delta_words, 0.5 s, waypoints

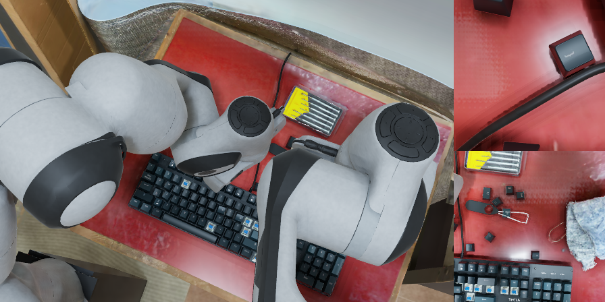R 185 863 165, -2 100 0, 94 2 -34, 78. L 36 1147 271, 1 100 0, -71 0 -71, 25. Camera 1166, 0 97 24, 100 0 0

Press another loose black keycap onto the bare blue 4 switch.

L right 4 down 1 tipaway 0 close 5
